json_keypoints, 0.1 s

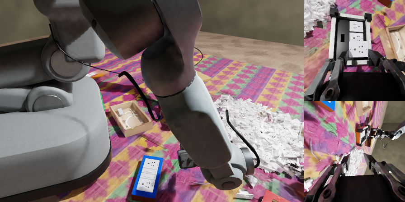R 344 -326 170, 37 78 -51, 4 54 84, 43. L 424 99 90, -19 -54 -82, -98 8 17, 58. Camera -5 -793 663, 28 81 -51, 95 -32 0
{"right": {"points": [299.7, -419.0, 231.6, 342.7, -343.1, 143.3, 345.1, -308.9, 196.7]}, "left": {"points": [446.7, 163.0, 188.7, 385.9, 101.8, 96.7, 462.0, 95.6, 83.2]}}

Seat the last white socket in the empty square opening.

{"right": {"points": [299.4, -418.8, 231.8, 342.3, -343.0, 143.3, 344.8, -308.7, 196.8]}, "left": {"points": [446.6, 161.0, 182.0, 405.7, 98.5, 86.4, 440.9, 95.4, 80.1]}}
